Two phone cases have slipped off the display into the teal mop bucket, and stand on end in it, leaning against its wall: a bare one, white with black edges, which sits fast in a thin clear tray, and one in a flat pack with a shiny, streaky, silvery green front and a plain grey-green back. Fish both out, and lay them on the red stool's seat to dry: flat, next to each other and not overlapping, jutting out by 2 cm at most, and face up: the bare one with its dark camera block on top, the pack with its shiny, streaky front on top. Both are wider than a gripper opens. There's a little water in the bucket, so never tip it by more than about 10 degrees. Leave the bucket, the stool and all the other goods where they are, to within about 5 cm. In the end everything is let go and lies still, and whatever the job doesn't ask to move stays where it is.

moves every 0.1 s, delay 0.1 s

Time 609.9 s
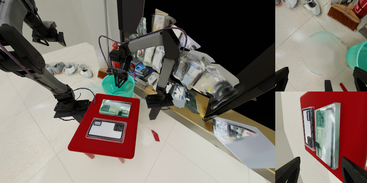C549 R477602344475558423508581558057 L377569397490587549599503516090

hold
hold
hold
hold
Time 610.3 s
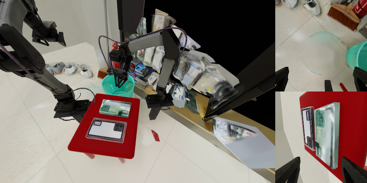C549 R477602344475558423508581559057 L377569397490587549599503516090

hold
hold
hold
hold
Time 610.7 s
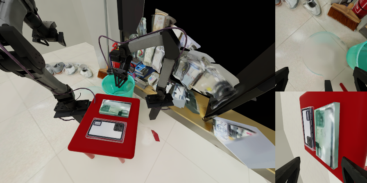C549 R477602344475558423508581559057 L377569397490587549599503516090

hold
hold
hold
hold
